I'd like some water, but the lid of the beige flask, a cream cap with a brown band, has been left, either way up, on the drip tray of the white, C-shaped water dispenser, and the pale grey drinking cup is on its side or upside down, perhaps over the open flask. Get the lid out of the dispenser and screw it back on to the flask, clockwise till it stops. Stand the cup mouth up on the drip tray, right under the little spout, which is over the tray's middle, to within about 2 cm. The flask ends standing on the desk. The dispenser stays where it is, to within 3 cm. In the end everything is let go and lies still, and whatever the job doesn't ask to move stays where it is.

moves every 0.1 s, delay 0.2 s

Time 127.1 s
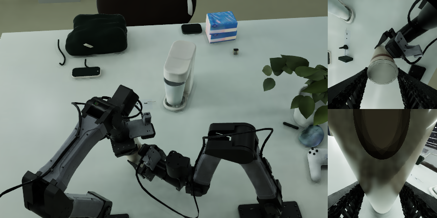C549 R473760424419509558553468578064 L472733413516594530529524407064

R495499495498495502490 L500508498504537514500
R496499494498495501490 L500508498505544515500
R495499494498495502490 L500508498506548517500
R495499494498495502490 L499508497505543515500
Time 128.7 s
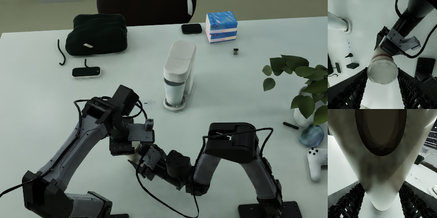C549 R474761424419509558553467578064 L472733414516594530505530405064

R495499492498496502490 L500508498502531512500
R495499493498496502490 L501508500503537513500
R495498493498496502490 L501508500504545516500
R495498492498496502490 L501508500505550517500
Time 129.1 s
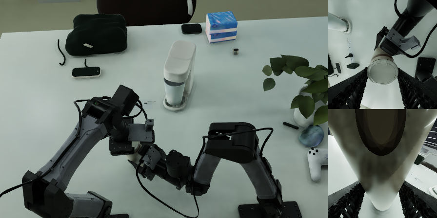C549 R474761424419509558553468579064 L472733414516594530502530405064

R495498492498496502490 L501508500505545515500
R495498492499496502490 L501508499503538513500
R495498492499496502490 L501508499503532511500
R495498492499496502490 L501508499502530511500
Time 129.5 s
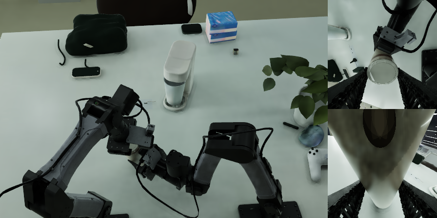C549 R474761424419510558553468579064 L472733414515594530485532407065

R495498492499496502490 L501508499502528510500
R495498492499496502490 L502508499502527510500
R495498492499495502490 L502508499502526509500
R495498492499496502490 L502508499501526509500
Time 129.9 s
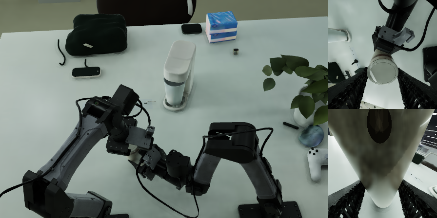C549 R474761424419510558553468579064 L472733414515594530480533408065

R495498492499496502490 L502508499501525509500
R495498492499496502490 L502508499501524509500
R495498492499496502490 L502508499501524509500
R495498492499496502490 L502508499501523508500
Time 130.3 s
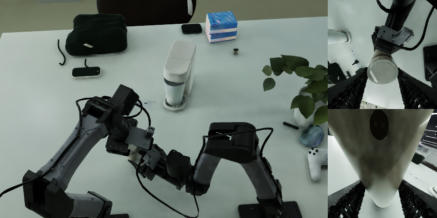C549 R474761424419510558553468579064 L472733414515594530478533408065

R495498492499496502490 L502508499501523508500
R496499494499497501490 L502506499501516506500
R498501496500498501490 L501504499500509503500
R498501497 L500502500500503501514
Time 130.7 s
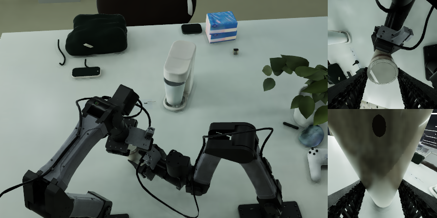C549 R474761424419510558553468579064 L472733414515594530477533409065

R498501496 L500500500499497499506
R498501497 L500501500499496499526
R505501509503506498490 L501499503501496499520
R510501518505511497490 L503496506503497498513
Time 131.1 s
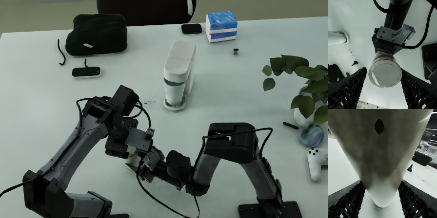C549 R471761420414509549546473585064 L472734413514595528476530408078

R514501527507515496490 L503495507504498498500
R514502528508516495490 L503495507504498498500
R515502529508516495490 L503495507504498498500
R515502529508516495490 L502491505502498499500
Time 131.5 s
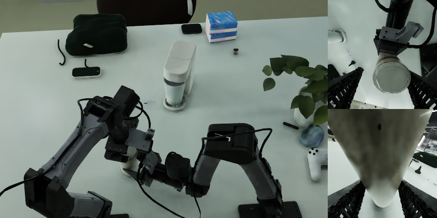C549 R469761416410509543540477589064 L471735412513596526477528407093

R515502529508517495490 L502487503501499499500
R515502529508517495490 L501479501
R515501531509518495490 L500471500504498498500
R516501531509518495490 L496460495509497496500
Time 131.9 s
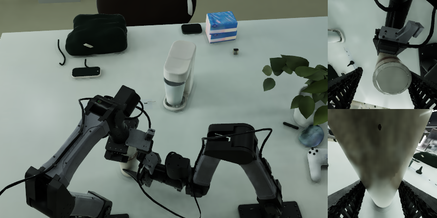C549 R469761415410509542539478589064 L471735412512597523477525406093

R516502531510518494490 L494454492512497494500
R516502532510518494490 L488451496516494493500
R516501532510518494490 L483453501517491492500
R516501532510519494490 L484466502513491494500
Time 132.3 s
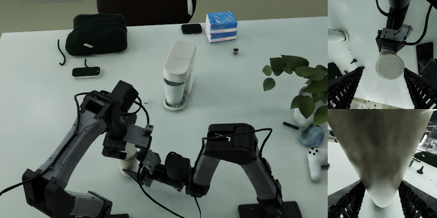C549 R469761415409509541538479590064 L470725410515594530479533408094

R517502533510519494490 L483477507511489494500
R517502533510519494490 L485483510510490494500
R517502534510520494490 L486483512511490493500
R517501534510520494490 L491484512511492494500
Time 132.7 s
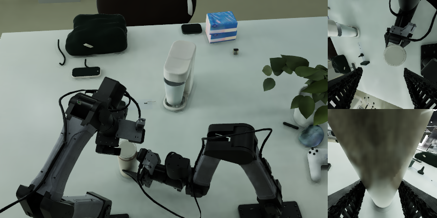C549 R469761415409509540538479590064 L465719411515591539489541409094

R517501534510520494490 L496486512510495494500
R517502534510520494490 L497488511509496494500
R517502534510520494490 L498489510509496495500
R517502534510520494490 L499488509509497495500
